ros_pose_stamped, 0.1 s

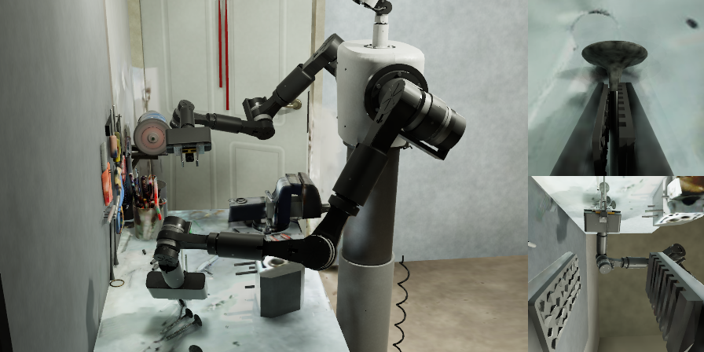R 557 -96 279, -4 92 -40, -100 -3 2, 38. L 582 297 19, -10 -60 -79, -99 16 0, 5. Camera 521 1776 909, -10 -93 -34, -99 10 0
right_pose: {position: {x: 0.5566, y: -0.0964, z: 0.2787}, orientation: {x: -0.595, y: 0.587, z: 0.401, w: 0.376}}
right_gripper: {position: 0.0384}
left_pose: {position: {x: 0.5823, y: 0.2972, z: 0.0186}, orientation: {x: 0.613, y: -0.721, z: 0.210, w: 0.246}}
left_gripper: {position: 0.0049}

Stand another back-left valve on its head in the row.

right_pose: {position: {x: 0.5548, y: -0.0931, z: 0.2764}, orientation: {x: -0.593, y: 0.587, z: 0.404, w: 0.375}}
right_gripper: {position: 0.0382}
left_pose: {position: {x: 0.5910, y: 0.2840, z: 0.0538}, orientation: {x: 0.616, y: -0.718, z: 0.209, w: 0.245}}
left_gripper: {position: 0.0000}
